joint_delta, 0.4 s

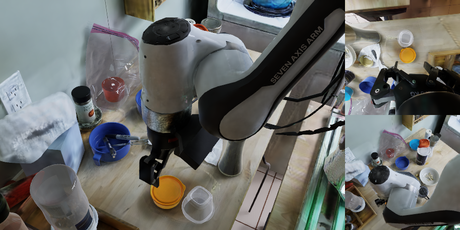R joints 112 4 -73 -143 5 145 38, 373 288 117, 1 0 -100, 8 100 0, 88. Camera 163 650 713, 34 -62 -71, -87 -49 1

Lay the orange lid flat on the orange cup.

R501494497499498499502500
